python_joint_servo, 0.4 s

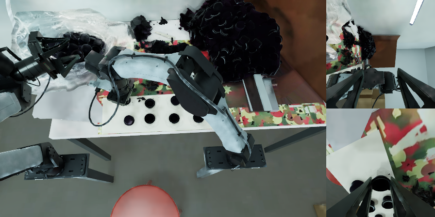R joints 59 129 104 -60 -1 -12, 234 82 39, 3 9 -100, 94 -34 0, 39. L joints 11 71 26 45 70 -90, 304 205 247, 50 -87 0, 0 0 100, 73. Camera -103 -55 719, 39 -2 -92, -5 -100 0
right.servo_j([1.030, 2.257, 1.820, -1.041, -0.019, -0.202])
right.gripper.move(0.039)
left.servo_j([0.187, 1.233, 0.455, 0.784, 1.230, -1.572])
left.gripper.move(0.073)

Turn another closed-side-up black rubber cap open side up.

right.servo_j([1.038, 2.309, 1.870, -1.153, 0.001, -0.175])
right.gripper.move(0.035)
left.servo_j([0.191, 1.244, 0.462, 0.773, 1.228, -1.579])
left.gripper.move(0.074)
